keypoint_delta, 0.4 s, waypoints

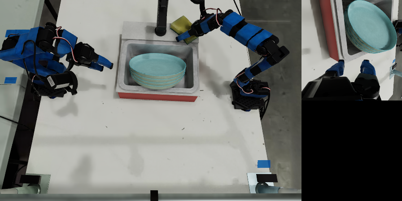R 144 570 464, -37 82 44, 77 0 64, 68. L -130 510 285, 64 77 -6, 76 -64 -13, 34. Camera 669, 1 94 34, 100 -1 0

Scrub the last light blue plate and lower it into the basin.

R502469492502504492510504497 L500500500503497500496503500
